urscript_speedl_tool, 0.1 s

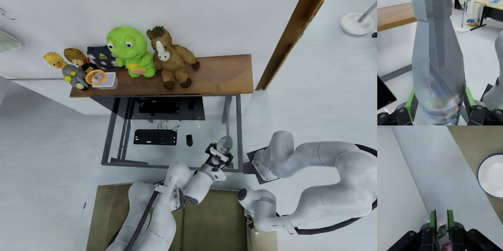R 349 1130 -289, 60 58 -55, -40 81 42, 20. L 68 883 152, 51 38 77, 83 3 -56, 72. Camera 1332, -14 94 29, 99 15 0

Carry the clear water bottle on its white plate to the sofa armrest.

speedl(in_tool([-0.154, -0.203, 0.111, -0.07, -0.21, -0.18]), a=5) # right
rq_move(197) # right
speedl(in_tool([-0.141, 0.205, -0.074, -0.24, 0.03, 0.07]), a=5) # left
rq_move(158) # left
